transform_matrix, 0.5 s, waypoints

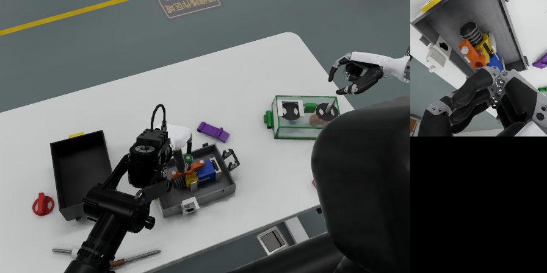R 438 -354 241, 15 95 -28, 99 -16 -1, 33, tips -68 112 187, -75 169 204, -73 119 151, -92 124 140, -112 129 130. L 454 12 125, -27 -42 -87, 86 -51 -2, 19, tips 49 116 185, 52 173 195, 53 126 143, 74 131 135, 94 134 126. Camera -26 173 968, 51 -22 -83, -39 -92 0
right matrix: 0.054 0.987 0.150 0.438 0.272 -0.159 0.949 -0.354 0.961 -0.010 -0.277 0.241; gripper: 0.033; thumb: -0.068 0.112 0.187; index: -0.075 0.169 0.204; middle: -0.073 0.119 0.151; ring: -0.092 0.124 0.140; little: -0.112 0.129 0.130
left matrix: 0.432 0.861 -0.269 0.454 0.753 -0.508 -0.417 0.012 -0.496 -0.022 -0.868 0.125; gripper: 0.019; thumb: 0.049 0.116 0.185; index: 0.052 0.173 0.195; middle: 0.053 0.126 0.143; ring: 0.074 0.131 0.135; little: 0.094 0.134 0.126

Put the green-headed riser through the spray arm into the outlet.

right matrix: 0.054 0.987 0.150 0.438 0.271 -0.159 0.949 -0.354 0.961 -0.011 -0.276 0.242; gripper: 0.038; thumb: -0.068 0.113 0.187; index: -0.075 0.168 0.204
left matrix: 0.432 0.860 -0.272 0.454 0.752 -0.510 -0.418 0.011 -0.498 -0.024 -0.867 0.120; gripper: 0.000; index: 0.052 0.172 0.195
